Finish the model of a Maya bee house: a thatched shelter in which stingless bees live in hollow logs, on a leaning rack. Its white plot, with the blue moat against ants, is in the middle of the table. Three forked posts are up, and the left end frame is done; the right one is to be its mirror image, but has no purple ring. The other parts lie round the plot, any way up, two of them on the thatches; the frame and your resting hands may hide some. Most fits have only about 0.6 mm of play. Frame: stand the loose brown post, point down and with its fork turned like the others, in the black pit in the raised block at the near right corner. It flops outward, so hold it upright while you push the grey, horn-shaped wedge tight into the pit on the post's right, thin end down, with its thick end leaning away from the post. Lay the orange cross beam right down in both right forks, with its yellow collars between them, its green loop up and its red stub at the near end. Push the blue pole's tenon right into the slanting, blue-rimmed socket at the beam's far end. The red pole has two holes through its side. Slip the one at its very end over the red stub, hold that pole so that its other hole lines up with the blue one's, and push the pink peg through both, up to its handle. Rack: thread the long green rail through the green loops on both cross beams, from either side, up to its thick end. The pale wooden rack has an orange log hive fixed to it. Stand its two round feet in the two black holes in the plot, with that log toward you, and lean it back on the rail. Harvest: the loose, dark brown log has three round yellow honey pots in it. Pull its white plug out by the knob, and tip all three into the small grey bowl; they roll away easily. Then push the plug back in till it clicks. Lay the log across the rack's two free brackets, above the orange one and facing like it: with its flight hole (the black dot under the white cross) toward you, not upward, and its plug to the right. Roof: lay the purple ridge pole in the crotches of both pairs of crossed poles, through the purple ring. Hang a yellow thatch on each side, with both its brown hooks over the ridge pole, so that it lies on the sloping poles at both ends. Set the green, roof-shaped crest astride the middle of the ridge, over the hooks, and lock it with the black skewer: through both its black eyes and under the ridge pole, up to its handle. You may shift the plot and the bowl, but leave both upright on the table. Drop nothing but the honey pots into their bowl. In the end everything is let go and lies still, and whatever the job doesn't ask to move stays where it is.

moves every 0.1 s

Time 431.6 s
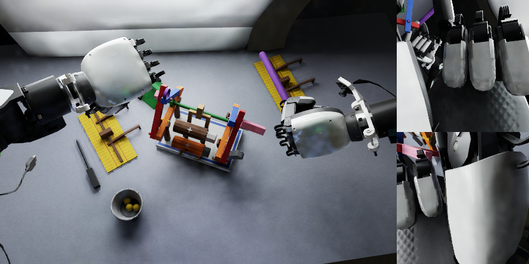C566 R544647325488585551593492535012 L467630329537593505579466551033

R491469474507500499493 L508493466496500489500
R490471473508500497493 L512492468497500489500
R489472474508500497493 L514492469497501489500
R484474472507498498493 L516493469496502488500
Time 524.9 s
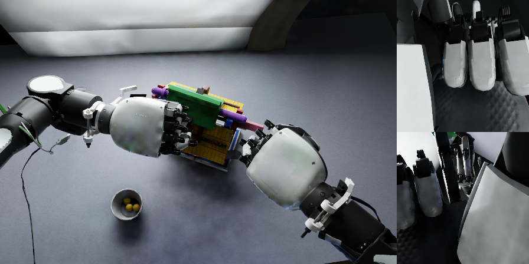C566 R529631297497593538569529434091 L487641312549586483579448467012

L501502504
L501502504
L501502504
L501502504
L501502504
L501501504
L501501504
L501501503
L501501503
L501501503
L501501502
L500501502
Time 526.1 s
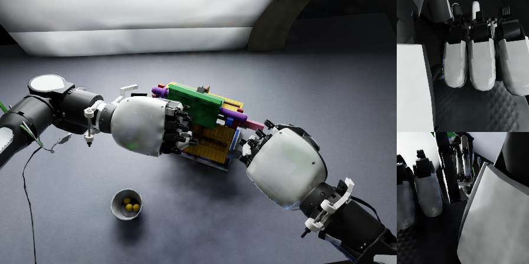C566 R529631297497593538569529434091 L487641313549586483579448467012

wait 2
L500501501500500500525
L500501501500500500525
L499501501500499500515
L498497493499503499511
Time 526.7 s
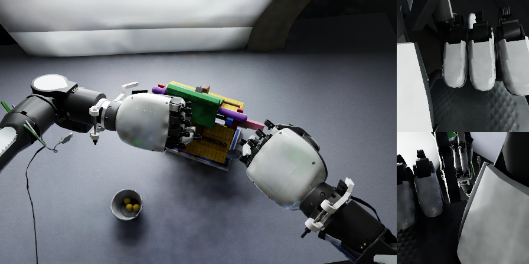C566 R529631297497593538569529434091 L488643316548587486581450469023

L498495492499503499508
L499496494499502499506
L499498496499501499505
L500499498
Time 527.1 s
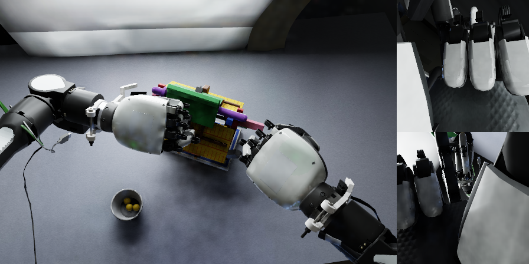C566 R529631297497593538569529434091 L487642314549586485580449468025

hold
L498492501
L495484501
L493479504
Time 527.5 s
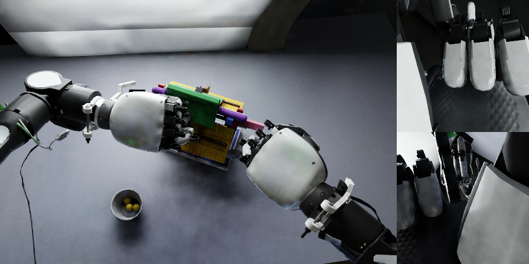C566 R529631297497593538569529434091 L487638314549586484580449468026

L492478506501499501500
L489476511502496502540
L487474516503493502540
L483477523504489503540
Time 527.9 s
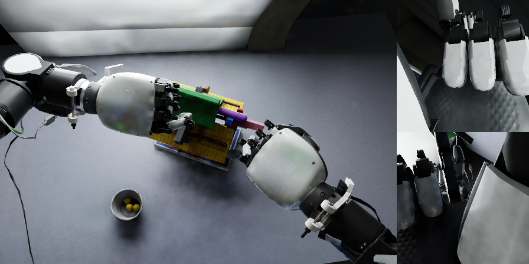C566 R529631297497593538569529434091 L483629319548587488583451472052

L480482528504487503540
L481487526503488503536
L481493529502487502526
L481498533503486502516
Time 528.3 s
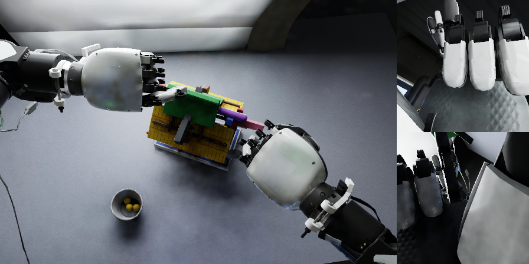C566 R529631297497593538569529434091 L476624329546589499588455484085

L483501533503486502510
L485506531502488502507
L485511531502488503505
L485515532502488503500
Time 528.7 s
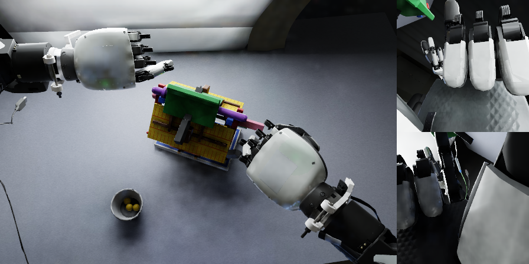C566 R529631297497593538569529434091 L469627341542590510591458498089

L491512520500493502500
L493515518500494502500
L493519521501493502500
L493522521501493502500
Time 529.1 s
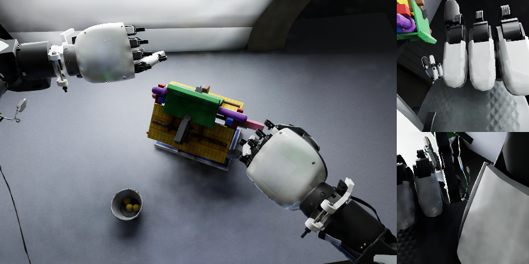C566 R529631297497593538569529434091 L464633349538591515592461507089

L495517517500494501500
L498515512500496500500
L499514508501498501500
L499514506500498501500
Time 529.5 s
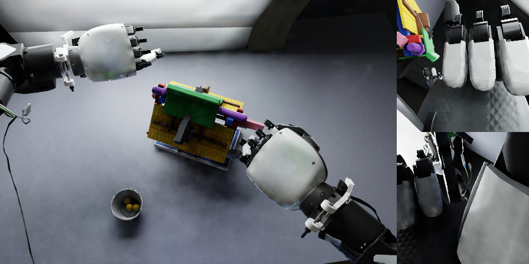C566 R529631297497593538569529434091 L462638354535592518592462512089

L500511505
L500509504
L500508503500499500500
L501508503
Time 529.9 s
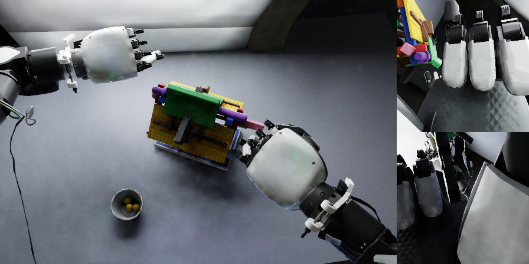C566 R529631297497593538569529434091 L462642355535592518592463513089

L500508503501499501500
L500507504
L500505502
L501502501
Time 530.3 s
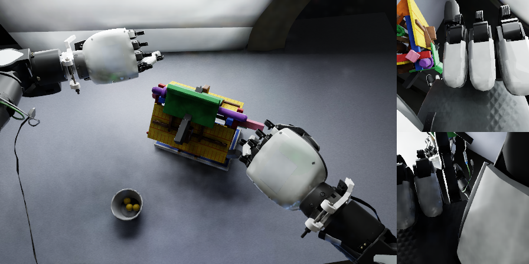C566 R529631297497593538569529434091 L461644356534592519592463514089

hold
hold
hold
L502491497494497498460
L505482493489494495460
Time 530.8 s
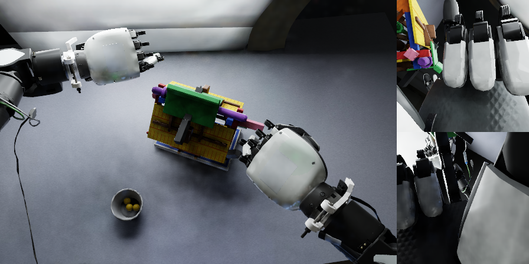C566 R529631297497593538569529434091 L463643355535593514591463519073

L507476491487493494460
L504477489486492494464
L503482489486491495477
L504485489486491494489
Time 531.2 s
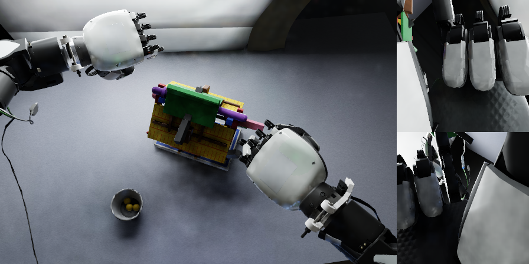C566 R529631297497593538569529434091 L466635350544590498584460536031

L505487489486491494500
L505488489485491494500
L506489489486492494500
L506490490486492494500
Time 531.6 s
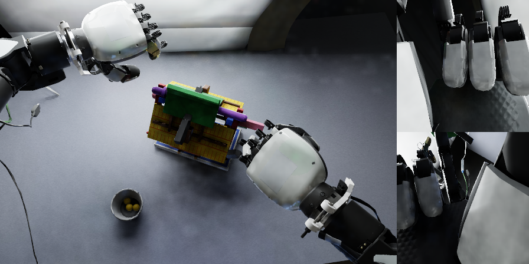C566 R529631297497593538569529434091 L470631346554583485575462554030

L507491489485492493500
L507492490486491493500
L507493491486491494500
L507493491486492494500
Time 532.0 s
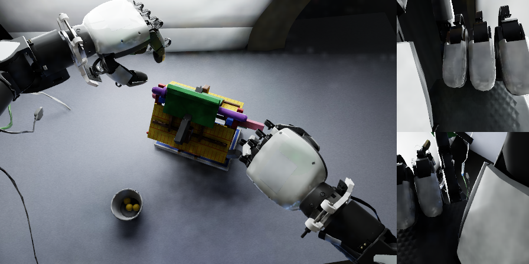C566 R529631297497593538569529434091 L473628341565572474564468570030

L507493492486492493500
L507494491486491493500
L507496492486491494500
L508497492486492493500
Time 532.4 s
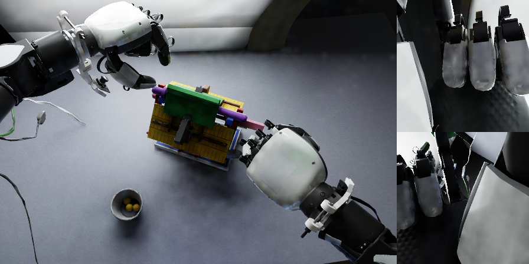C566 R529631297497593538569529434091 L477625338575558469552478583030

L508500493486492494500
L508503492485491494500
L506506493487492495500
L505507493489494496500
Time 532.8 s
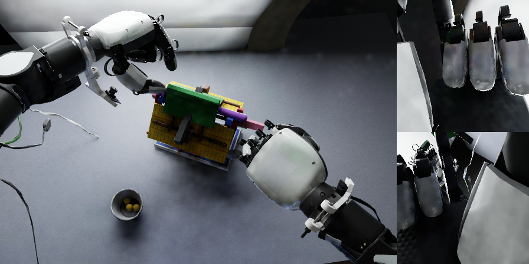C566 R529631297497593538569529434091 L481626335584544467541490591030

L504506495490495496500
L502503497495497498500
L502504498496498499500
L504504496495498498500
